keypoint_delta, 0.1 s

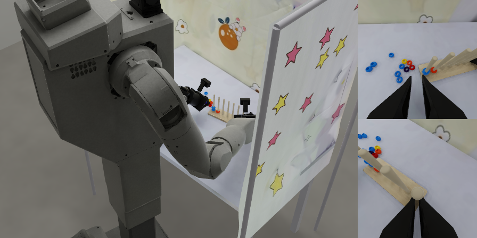R 289 1534 1598, -1 67 75, 100 1 1, 7. L 126 1503 1690, 58 65 50, 65 0 -76, 23. Base. Camera 1563, 0 69 72, 100 0 0

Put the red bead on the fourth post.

R498501500505502498496502498 L497499511504501492500501501 B500500500
